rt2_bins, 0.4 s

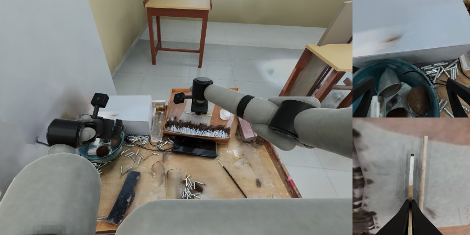R 619 -51 53, 19 -4 -98, 96 -18 19, 3. L 485 294 120, 68 -15 -72, -21 -98 0, 88. Base. Camera 63 62 612, 69 -2 -73, -1 -100 1

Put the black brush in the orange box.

0 128 128 126 128 127 128 198 128 128 128 128 128 128 0 128 128 128
